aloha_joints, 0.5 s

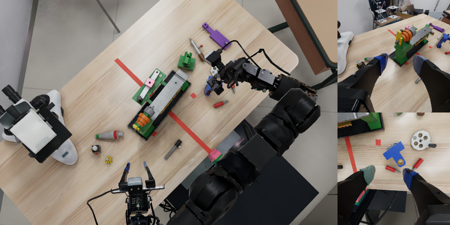R joints 2 35 -13 112 35 -26 -79, 245 -171 151, 25 8 -97, -1 -100 -9, 50. L joints 12 -88 52 93 -51 -7 -58, 219 238 220, 76 -61 -24, -63 -78 0, 44. Camera 67 239 1402, 17 -16 -97, -69 -72 0
[0.210, -1.527, 0.904, 1.618, -0.892, -0.131, -1.004, 0.44, 0.040, 0.610, -0.223, 1.960, 0.610, -0.448, -1.371, 0.50]

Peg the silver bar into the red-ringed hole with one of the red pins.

[0.210, -1.527, 0.904, 1.618, -0.892, -0.131, -1.004, 0.44, 0.111, 0.745, -0.171, 1.642, 0.823, -0.461, -1.476, 0.50]
